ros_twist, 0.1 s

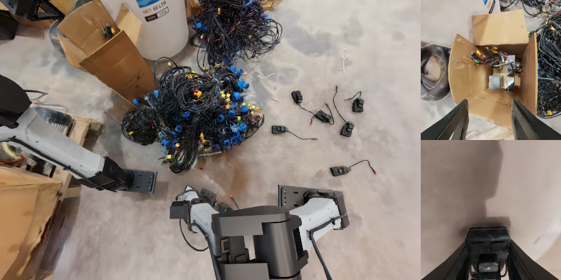R -63 35 21, 2 -4 -100, 95 -32 3, 41. L 435 472 465, 52 -10 -85, -61 -74 -29, 49. Camera 49 -2 738, 23 7 -97, 10 -99 -4

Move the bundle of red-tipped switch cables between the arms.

right_twist: {linear: {x: 0.003, y: 0.012, z: -0.001}, angular: {x: 0.00, y: 0.00, z: 0.00}}
right_gripper: {position: 0.058}
left_twist: {linear: {x: 0.000, y: 0.000, z: 0.000}, angular: {x: 0.00, y: 0.00, z: 0.00}}
left_gripper: {position: 0.050}
